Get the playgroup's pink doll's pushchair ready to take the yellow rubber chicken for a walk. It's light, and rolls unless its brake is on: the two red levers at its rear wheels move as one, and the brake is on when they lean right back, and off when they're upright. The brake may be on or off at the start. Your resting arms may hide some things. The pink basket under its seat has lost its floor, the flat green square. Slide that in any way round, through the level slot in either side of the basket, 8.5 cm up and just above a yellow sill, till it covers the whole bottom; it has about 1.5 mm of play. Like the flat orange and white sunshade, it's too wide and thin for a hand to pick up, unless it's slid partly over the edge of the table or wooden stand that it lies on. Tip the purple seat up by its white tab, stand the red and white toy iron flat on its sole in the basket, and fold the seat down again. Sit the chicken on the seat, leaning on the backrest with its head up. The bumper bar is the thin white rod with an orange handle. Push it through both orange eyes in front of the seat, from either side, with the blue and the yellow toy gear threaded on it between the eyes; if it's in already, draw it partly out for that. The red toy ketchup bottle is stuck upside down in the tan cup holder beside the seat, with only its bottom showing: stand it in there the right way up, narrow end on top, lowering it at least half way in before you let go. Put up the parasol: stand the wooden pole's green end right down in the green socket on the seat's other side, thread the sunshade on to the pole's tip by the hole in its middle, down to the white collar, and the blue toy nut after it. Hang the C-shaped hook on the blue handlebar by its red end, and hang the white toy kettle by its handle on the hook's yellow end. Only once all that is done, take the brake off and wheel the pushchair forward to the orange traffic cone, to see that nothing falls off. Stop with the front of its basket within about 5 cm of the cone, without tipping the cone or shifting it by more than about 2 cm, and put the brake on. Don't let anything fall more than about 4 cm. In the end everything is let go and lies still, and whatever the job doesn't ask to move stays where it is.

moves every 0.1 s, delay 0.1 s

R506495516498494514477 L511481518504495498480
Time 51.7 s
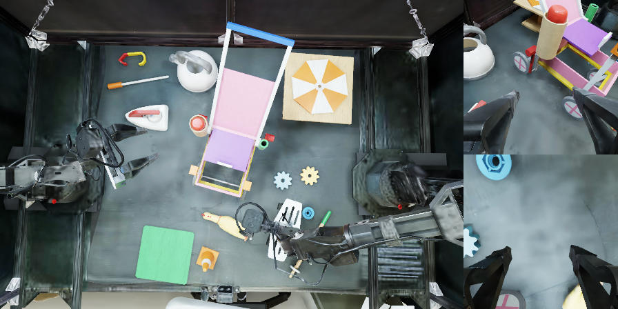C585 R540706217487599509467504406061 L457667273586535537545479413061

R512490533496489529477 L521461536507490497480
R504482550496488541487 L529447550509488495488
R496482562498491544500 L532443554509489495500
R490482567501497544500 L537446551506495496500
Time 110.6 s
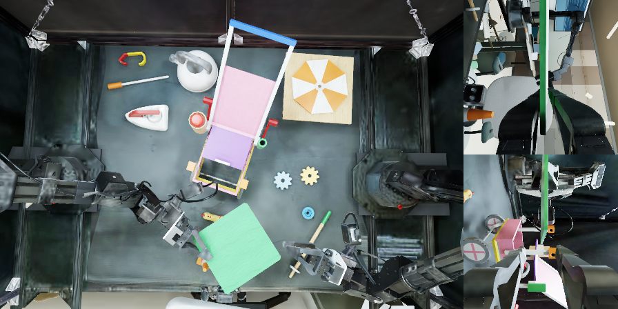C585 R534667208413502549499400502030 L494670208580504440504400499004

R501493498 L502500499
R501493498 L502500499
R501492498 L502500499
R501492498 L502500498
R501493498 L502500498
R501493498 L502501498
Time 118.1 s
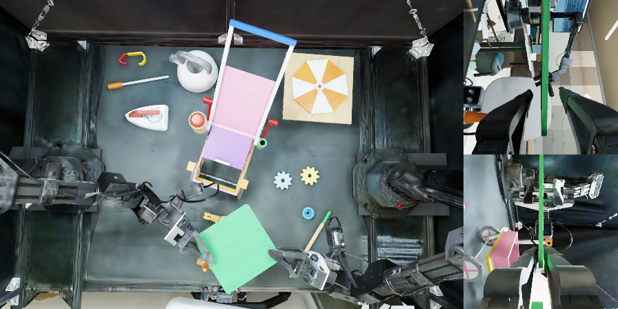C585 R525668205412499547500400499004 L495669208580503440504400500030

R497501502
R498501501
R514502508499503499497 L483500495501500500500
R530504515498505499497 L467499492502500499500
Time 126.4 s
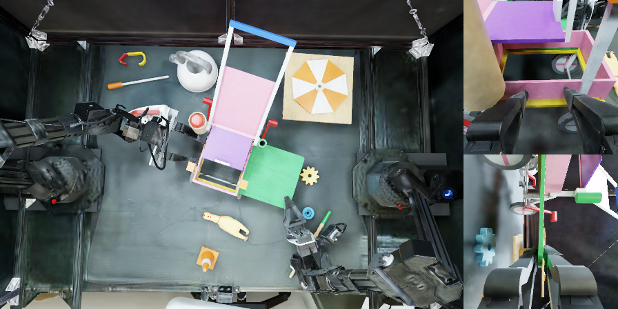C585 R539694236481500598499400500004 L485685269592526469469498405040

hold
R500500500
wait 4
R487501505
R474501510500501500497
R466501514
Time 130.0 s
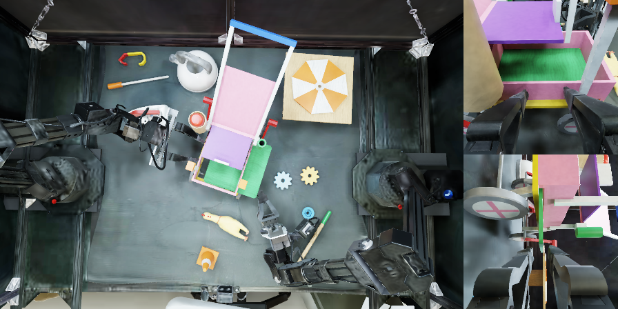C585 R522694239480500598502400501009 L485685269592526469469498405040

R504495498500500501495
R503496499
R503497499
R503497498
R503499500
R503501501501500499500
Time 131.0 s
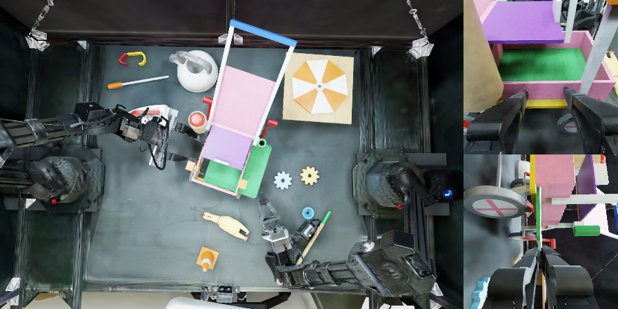C585 R522694238480500598502400500000 L485685269592526469469498405040

R481500508
R480501508
R480500507
R481501507
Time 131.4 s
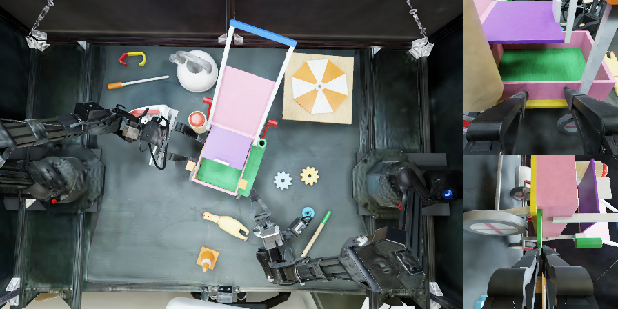C585 R516694241480500598502400500000 L485685269592526470469498405040

R488501505
R494501502
hold
R500501500
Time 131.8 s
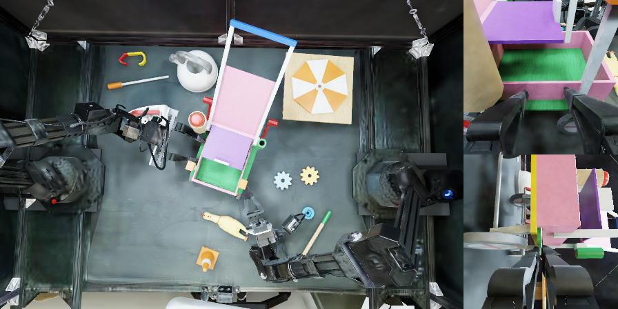C585 R512694242480500598502400500000 L485685269592526470469498405040

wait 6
R519493497495503505500 L483493496499499502500
R538487494490505510500 L467486492499498505500
R541477499482511520500 L462483473498493512500
R534472505477515526500 L465486458496487519500
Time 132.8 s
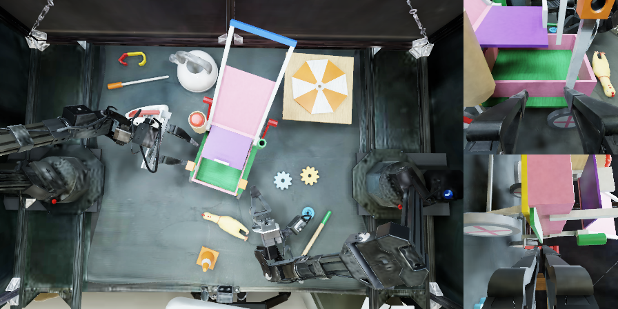C585 R519691243485506599510401507000 L479681267591529471471495404040

R527472512474518529500 L473489451498485519480
R524473515473519530500 L478491456501483517480
R522474516473520530500 L489490475507480511489
R520474514473520530500 L499487490514479507500
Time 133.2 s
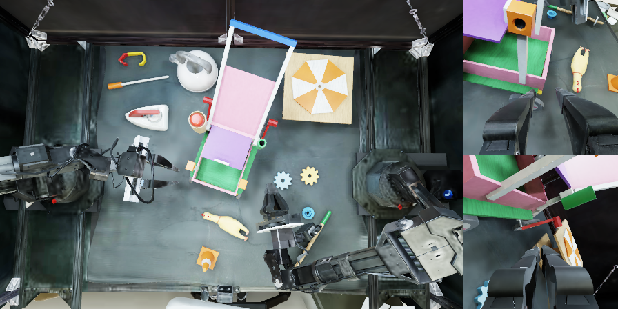C585 R528681247498532595546416529000 L471675251587547487491487401021

R519476513474520529500 L511487492517479506500
R518477511474521529500 L516492487517478509500
R517479507474521529500 L524494476508471506500
R517480505474522529500 L529496469500465502500
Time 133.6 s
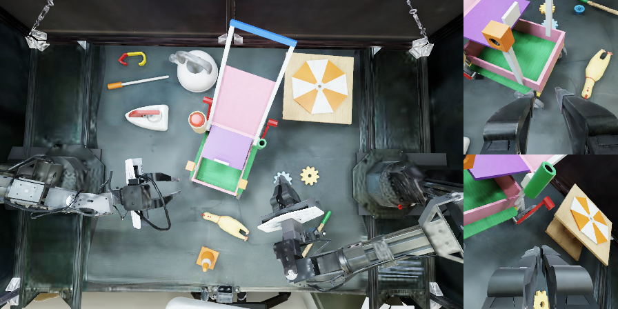C585 R535671252503560580579450535000 L474671245582554517518504402021

R515481503474523529500 L534493481496460497500
R514482502474523529500 L535492497496458494500
R511483501473524528500 L535493520501455493500
R509485499473524527500 L533496531506454494500
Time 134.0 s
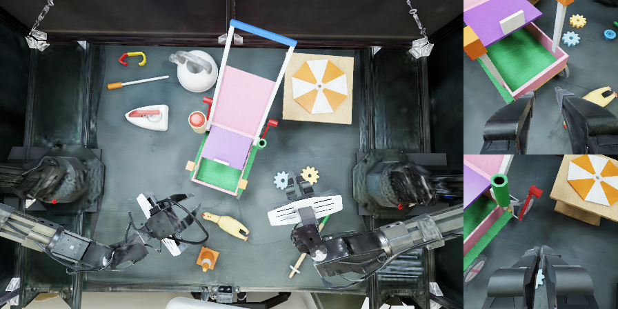C585 R541665255496581559598490519000 L485670239568554550561498421021

R506489499472524526500 L530500541510457496500
R503492499472524525500 L526503548511459498500
R501495499471525524500 L520507547508471499500
R499496499470526524500 L515508542505483499500
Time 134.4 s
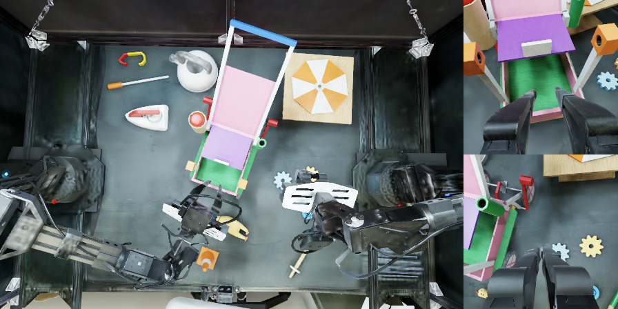C585 R545661256482593533597523489000 L494672249537546581591500458021

R498494499469526524500 L510508535504492500500
R499492499469526524500 L507507531503496500500
R499487499469526524500 L505503521503498500500
R500483498469527524500 L502499514
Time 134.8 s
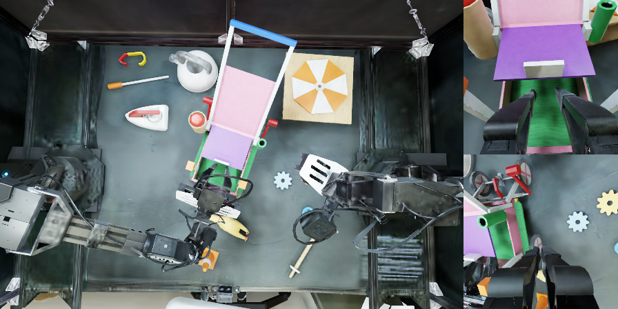C585 R546660257462592510579537451000 L498676259528544585595502467021

R501478500469527524500 L500494508502500499500
R502474501469527524500 L501490505502500498500
R503470504469528523500 L500490505
R504467506468528523500 L500491506
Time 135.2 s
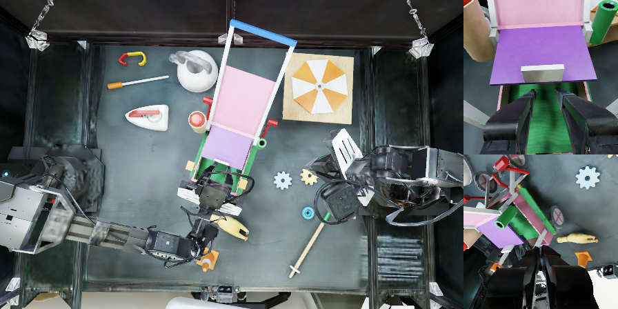C585 R549653257438579496547533418000 L498677260529544585594502467021

R505464509468527523500 L500491506
R506461511468527524500 L500491506
R504466510473522520500 L500490506502499498500
R502472508478516516500 L500490506
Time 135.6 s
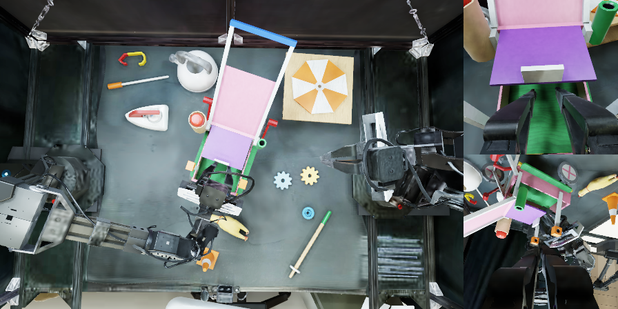C585 R552642259418558497512511401000 L498677260529544585594502467021

R499484504486509509500 L500490506
R497494501491504504500 L499490506
R495498499494501502500 L499490506502499498500
R495498499495500502500 L500492505
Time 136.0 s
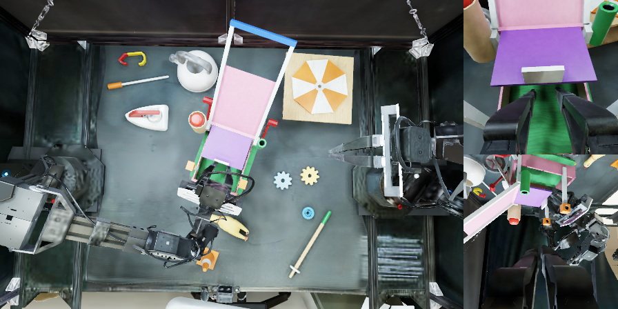C585 R553636260413549499501500400000 L498676260529544585594502467021

R495499500495501501500 L500492505
R495501501496501500500 L500493505
R495500501496501501500 L500493505
R495500501496501501500 L499493505
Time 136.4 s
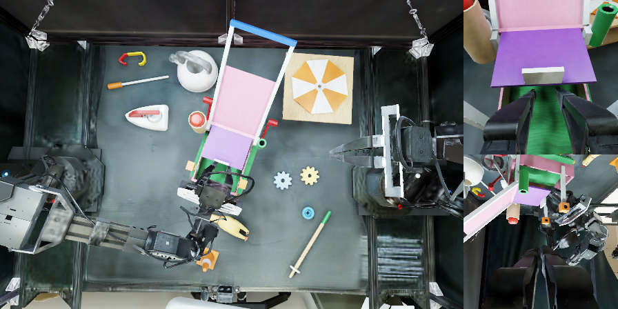C585 R553636260412548499501500400000 L498676260529543585594502467021

R495500500496501501500 L499495504
R495501500496501500500 L499497503
R494501501496501500500 L499498502
R494500500496501501500 L499498503
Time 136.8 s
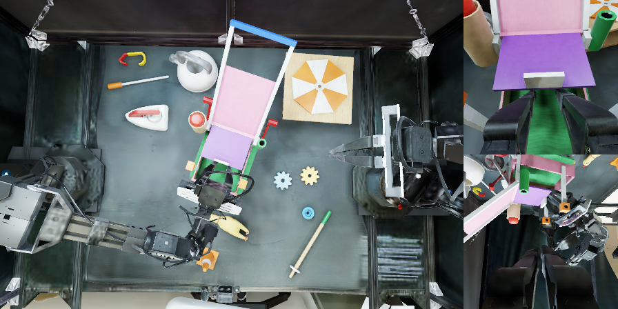C585 R553636260412548499501500400000 L498675260529543586595501467021

R494499500495500501500 L500498502
R494500499495500501500 L500499503
R494501500495500500500 L499499502
R494500501496501500500 L499499502
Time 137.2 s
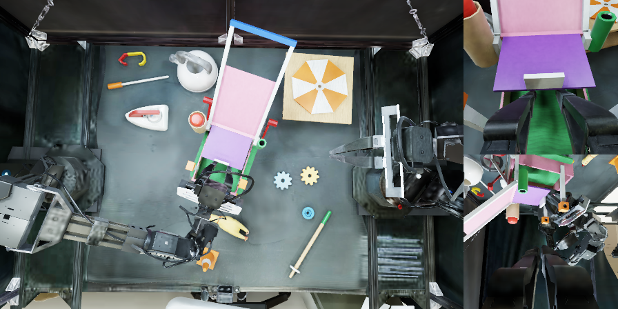C585 R553636259412548498501499400000 L498675260529543586595501467021

R494501501496501500500 L500499502
R494501501496501501500 L499500502
R494500501496501501500 L499499502
R494500500496501501500 L499499502
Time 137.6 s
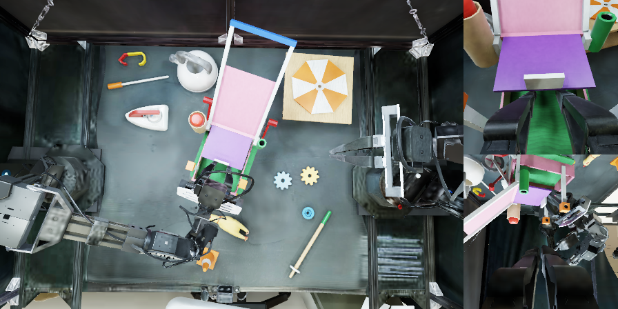C585 R553636260412548499501500400000 L498675260529543586595501467021

R494500500496500501500 L499500502
R494500499496500501500 L499500502
R495501500496500500500 L499500502
R495501500496500500500
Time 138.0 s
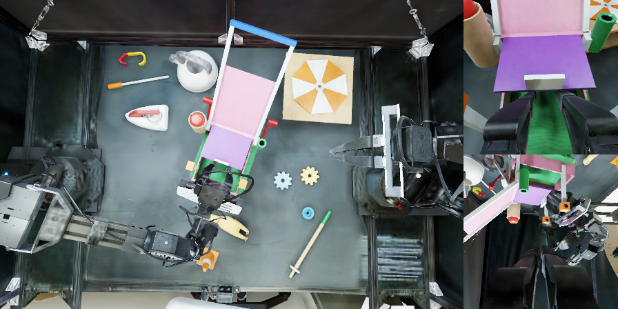C585 R553636260412548499501499400000 L498675261529542586595501468021

R495501500496500500500
R494500500496501500500
R494500500496501501500
R494499500496501501500
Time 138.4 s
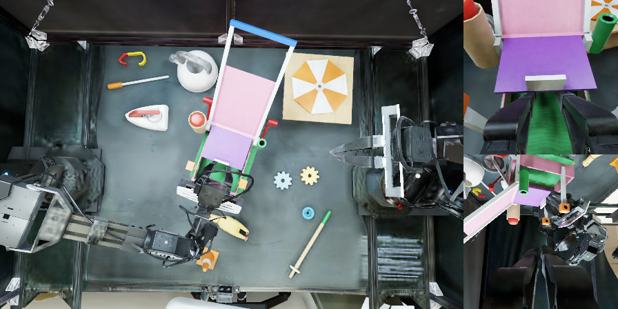C585 R553636260412548499501500400000 L498675261529542586595501468021

R494500499496500501500
R494500499496500501500
R494500499496500501500 L502485502495500501500
R494500499496500501500 L504470504490500502500
R494500499496500501500 L507460509486500502500
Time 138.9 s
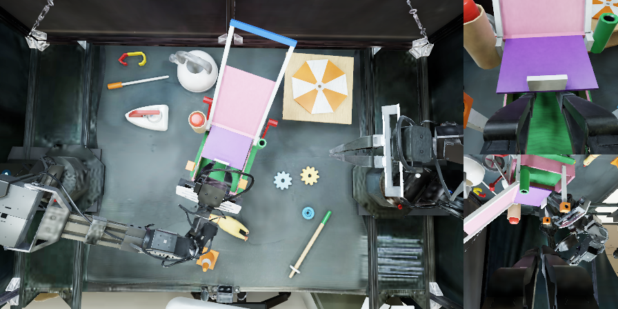C585 R553636260412548499500499400000 L498673261528545585595502468021

R494500499496500501500 L509459514486500502500
R495501499496500500500 L511463522486499502500
R495500500496500500500 L512467525486499502500
R494500500496500501500 L515477530486500503500
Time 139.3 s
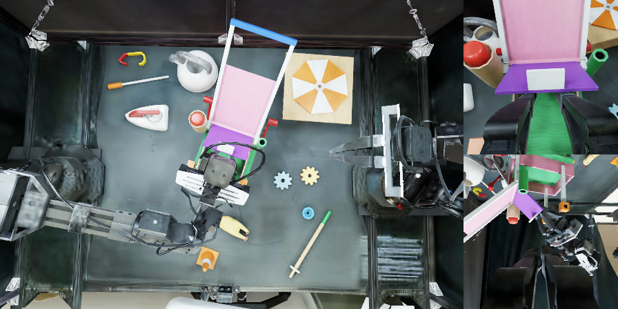C585 R553636260412548499501499400000 L500661268525559577595502468021

R494500500496501501500 L517484533486500503500
R494499501496501501500 L515491529489500502500
R494500501496501501500 L514498523491500502500
R495500501496500500500 L512501510495501501500
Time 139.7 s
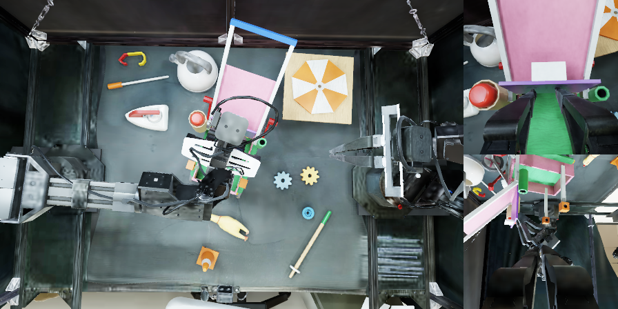C585 R553636260412548499501499400000 L504655280520571568595502469021

R495501500496500500500 L509500502497501500500
R494500500496500501500 L506500497
R494499501496501501500 L504499495499502499500
R494500502496501501500 L504499496
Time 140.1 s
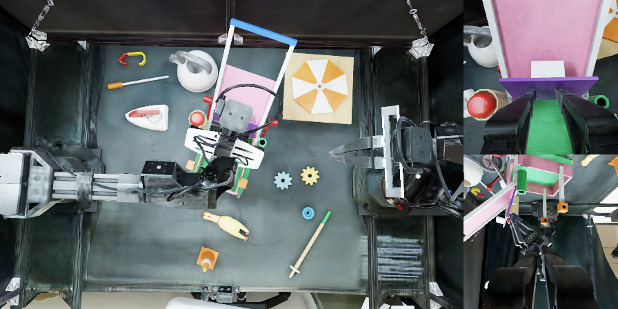C585 R553636259412548498501499400000 L505655282520573565595502469021

R494500501496501501500 L504499496
R494500501496501501500 L504499496
R494500501496501500500 L503499497
R495500501496501500500 L503499496
R494500501496501501500 L502499497
